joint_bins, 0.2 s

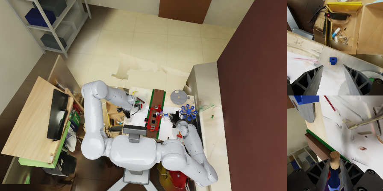R joints 65 41 -94 -107 153 6 -26, 389 -238 59, 66 43 -62, -71 7 -70, 15. L joints -21 -78 63 -101 73 -37 2, 354 118 64, -2 8 -100, 93 38 1, 36. Camera -155 -47 1355, 48 3 -88, 10 -99 2

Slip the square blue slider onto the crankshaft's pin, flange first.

127 126 131 124 131 126 125 18 128 128 128 128 128 128 128 109
